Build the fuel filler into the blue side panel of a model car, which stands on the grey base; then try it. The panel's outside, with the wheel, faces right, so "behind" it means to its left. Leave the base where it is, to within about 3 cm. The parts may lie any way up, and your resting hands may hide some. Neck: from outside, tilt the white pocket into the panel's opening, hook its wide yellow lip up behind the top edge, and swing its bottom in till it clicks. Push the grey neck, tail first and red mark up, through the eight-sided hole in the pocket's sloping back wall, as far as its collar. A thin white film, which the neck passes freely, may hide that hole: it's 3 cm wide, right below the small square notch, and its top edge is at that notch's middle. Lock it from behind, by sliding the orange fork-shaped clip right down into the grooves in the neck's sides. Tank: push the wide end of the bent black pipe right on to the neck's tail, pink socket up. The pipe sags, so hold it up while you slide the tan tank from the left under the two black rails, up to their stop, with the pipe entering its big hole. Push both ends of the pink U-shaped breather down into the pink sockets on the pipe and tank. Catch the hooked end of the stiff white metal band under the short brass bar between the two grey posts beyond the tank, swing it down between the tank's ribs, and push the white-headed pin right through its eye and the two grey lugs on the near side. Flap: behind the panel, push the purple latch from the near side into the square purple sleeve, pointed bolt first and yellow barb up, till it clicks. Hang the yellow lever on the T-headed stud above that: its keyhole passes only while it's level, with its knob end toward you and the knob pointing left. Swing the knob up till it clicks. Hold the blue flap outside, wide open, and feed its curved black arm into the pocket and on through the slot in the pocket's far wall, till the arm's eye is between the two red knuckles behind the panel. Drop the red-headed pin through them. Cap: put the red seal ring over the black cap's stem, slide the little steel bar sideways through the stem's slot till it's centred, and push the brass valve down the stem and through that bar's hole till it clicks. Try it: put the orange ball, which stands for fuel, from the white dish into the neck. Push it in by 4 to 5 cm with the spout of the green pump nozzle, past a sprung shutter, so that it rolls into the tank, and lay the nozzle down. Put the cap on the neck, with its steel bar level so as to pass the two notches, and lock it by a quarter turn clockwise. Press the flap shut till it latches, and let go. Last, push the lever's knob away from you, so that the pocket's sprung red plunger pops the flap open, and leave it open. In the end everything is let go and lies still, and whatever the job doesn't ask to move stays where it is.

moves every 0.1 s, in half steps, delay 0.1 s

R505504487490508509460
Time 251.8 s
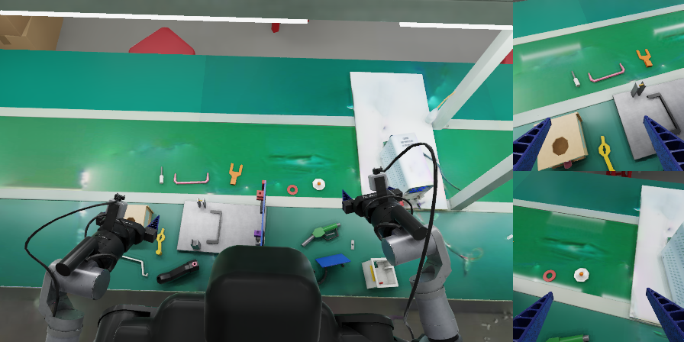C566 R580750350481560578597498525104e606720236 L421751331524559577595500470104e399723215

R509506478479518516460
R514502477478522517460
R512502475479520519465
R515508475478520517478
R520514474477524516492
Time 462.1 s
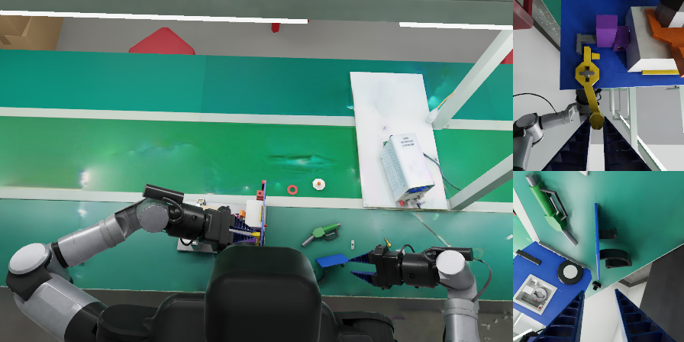C566 R575779297430568520519545413035e609714226 L503746311587550493506504600015e388701278

L500502506486500502500
hold
hold
hold
hold
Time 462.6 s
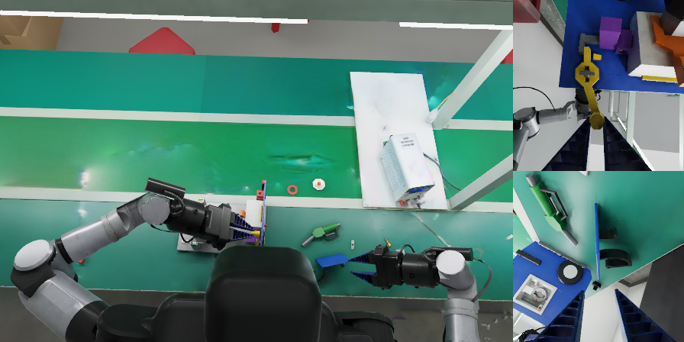C566 R575779297430568520519545413035e609714226 L503746312586550490506510599015e389702280

L500502500500500500514
L500502500500500500513
L480488502500500500508
L457476504
L439478504514500501518
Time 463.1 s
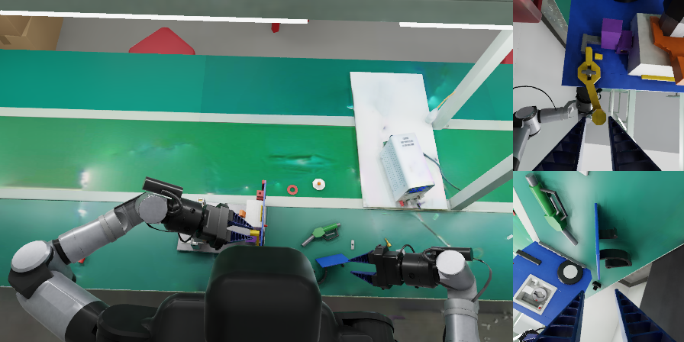C566 R575779297430568520519545413035e609714226 L497743313586550490506508599030e386699276

L434488499524500502518
L456496497515500502510
L458496495518500502500
L439496493530500503500
L449500495522498504500
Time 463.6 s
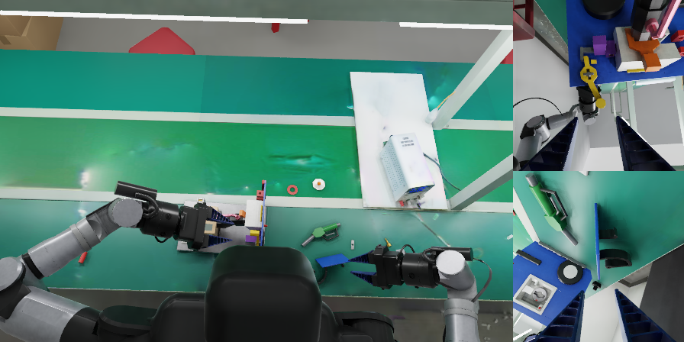C566 R575779297430568520519545413035e609714226 L484742312585553500507488599044e380691267

L451502494520500504500
L438500492527502505500
L449504495520498507500
L451508494520500507500
L439510493528504510500e491466451
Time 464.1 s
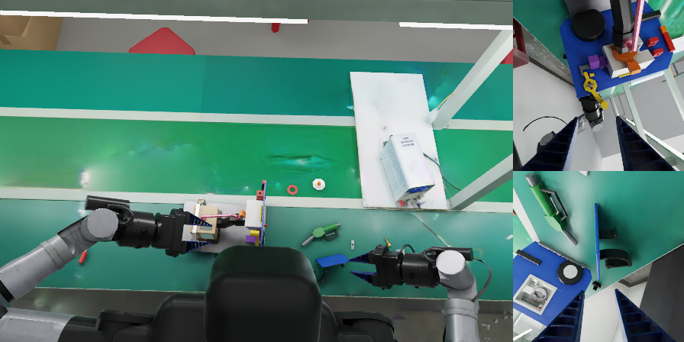C566 R575779297430568520519546413035e609714226 L470743310582556511509468594044e375681255

L449510495519502509500
L452510495517502509500
L439516493523504514500
L449516495518502511500
L451516494516504512500
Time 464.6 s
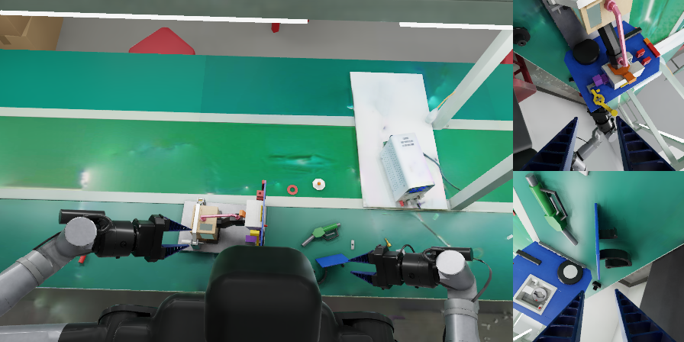C566 R575779297430568520519546413035e609714226 L456746309577561519516452586044e374675245

L439520496523506517500
L451518496518504514500
L451516496518504511500
L438520494525506515500
L449516498518502514500
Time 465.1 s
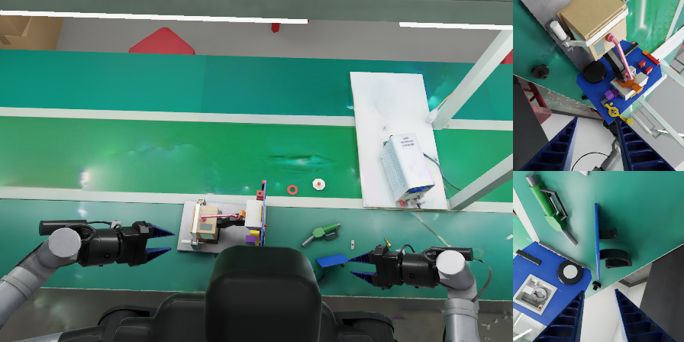C566 R575779297430568520519546413035e609714226 L442752307570566528529438573044e374677234

L451514496515504513500
L438520494522508518500
L451516496516504512500
L452514498515506513500
L439520496519512521500
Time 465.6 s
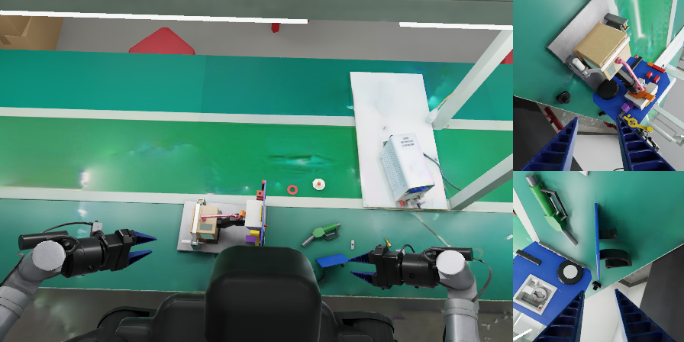C566 R575779297430568520519546413035e609714226 L429756306563569535541432561044e376680225

L453514497512508516500
L453514497511508515500
L439520496515514522500
L456514497509508516500
L456512497511510517500
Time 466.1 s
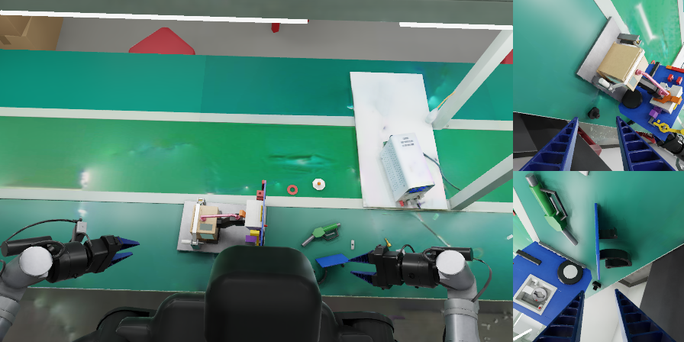C566 R575779297430568520519546413035e609714226 L416760305555575537558434548044e377681221

L439520493515516525500
L456514497509508516500
L456512497509508516500
L441518495513516523500
L458514495508510517500
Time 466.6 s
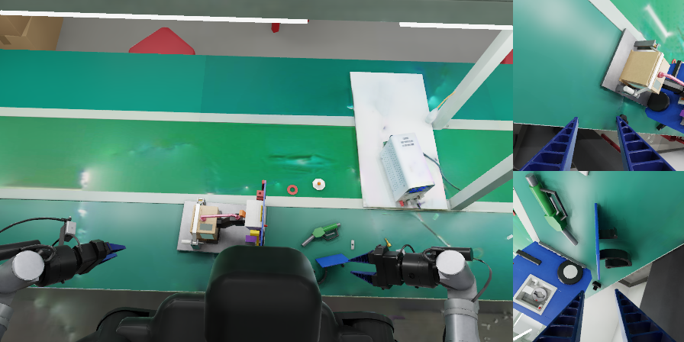C566 R575779297430568520519546413035e609714226 L402765303545580539575442532044e378682219

L458514498508510517500
L442520496513516523500e506518489
L458514498509508516500e506518489
L460516498506510516500
L445522499510518523500
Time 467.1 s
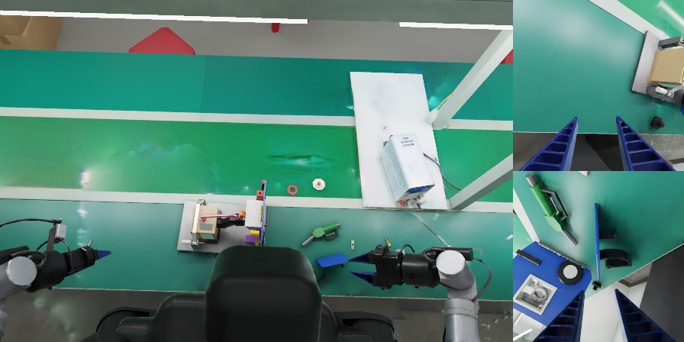C566 R575779297430568520519546413035e609714226 L391769302536584541587454519044e379685217

L458518498506510516500
L460520498504512516500
L446528498507520523500
L459520500504512516500
L462524497502512514500
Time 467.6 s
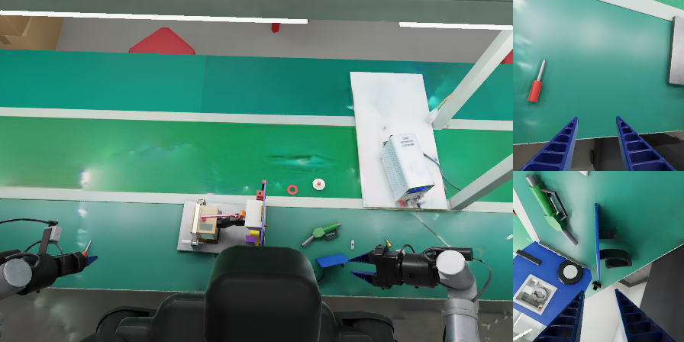C566 R575779297430568520519546413035e609714226 L379775301527587541595469505044e379687218

L449534498505520523500
L460526498502512517500
L466522499502512514500
L458526498503516519500
L459526497502514517500
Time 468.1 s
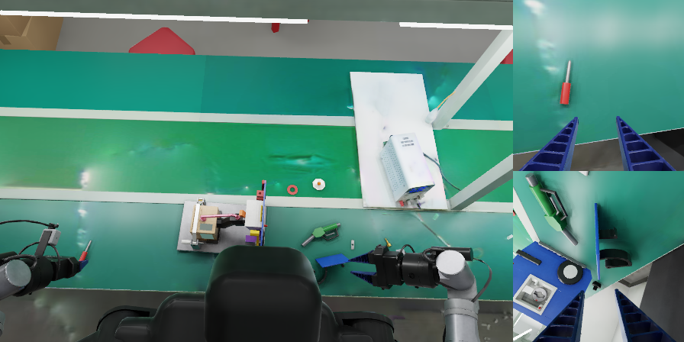C566 R575779297430568520519546413035e609714226 L367783300517590539598486489044e379689220

L479514500500508508500
L483512502501506507500
L479512500501508510500
L480512499501506507500
L483510502501506507500
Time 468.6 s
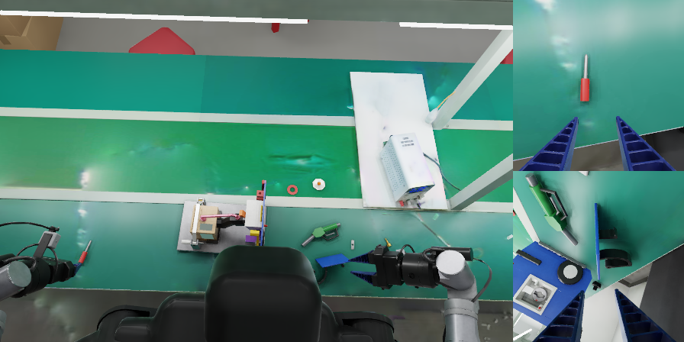C566 R575779297430568520519546413035e609714226 L362787299513591538598494482044e378691221

L486508502503504506500
L490506501501504504500
L490506501501504504500
L491504502501504504500
L491504502501502504500
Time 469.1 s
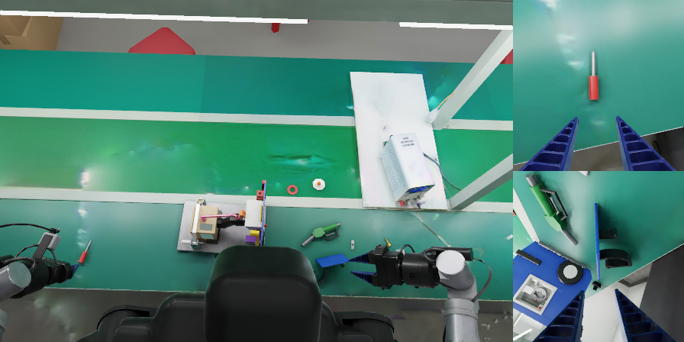C566 R575779297430568520519546413035e609714226 L359789299511592538598498478044e378692222

L491506502501504504500
L494504503
L497500503
hold
hold
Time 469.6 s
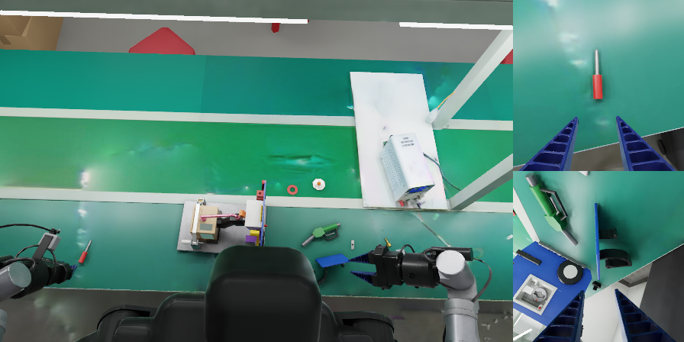C566 R575779297430568520519546413035e609715226 L358789299510592538597500477044e378693222

hold
R486516505500498500485
R468532510500500500485
R476522506500500500492
R479518506
R477522510
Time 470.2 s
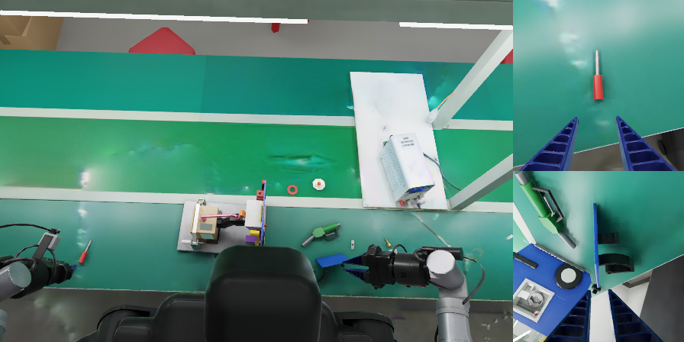C566 R571784298430569520520546413021e607718227 L358789299510592539597500476044e378693222

R474522507
R480518505
R484516504
R487512504
R493508504
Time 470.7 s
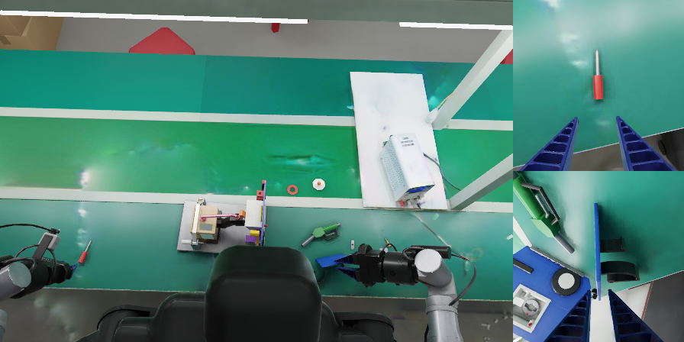C566 R566788300430569520520546413021e605720228 L358789299510592539597500476044e378693222

R494508503
R491508502
R491510502
R491508502
R494506503
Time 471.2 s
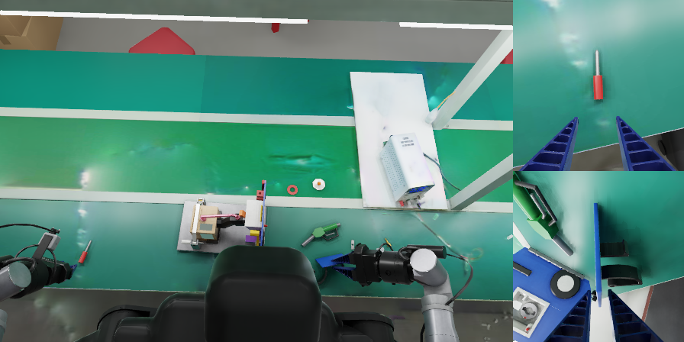C566 R564790300430569520519546413021e604722229 L358789299510592539597500476044e378693222

R497504503500500500479
R499502501500500500479
R500502500499500499493
hold
hold
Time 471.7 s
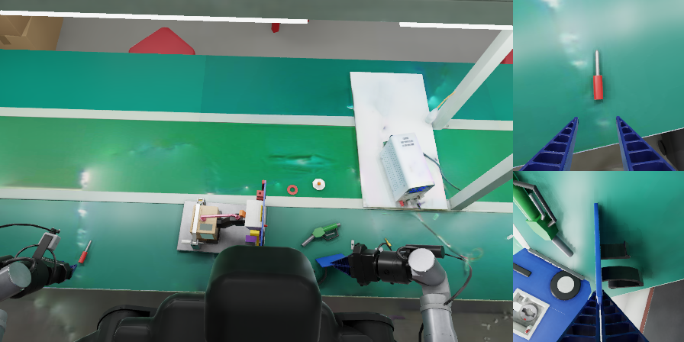C566 R564791300430569520519545413004e604722229 L358789299510592539597500476044e379693223

hold
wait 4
L502522509500498500487
L505544517500498500487
L504532507499498499492
L503528506
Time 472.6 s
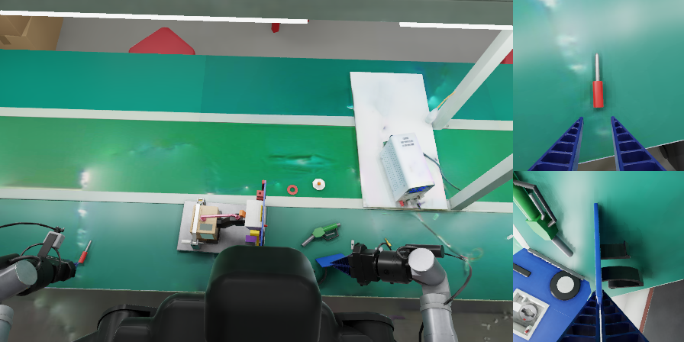C566 R564791300430569520520545413004e604722229 L359795302509592539597500477031e379697225

L502532509
L504532510
L501526507
L501522504
L500518503
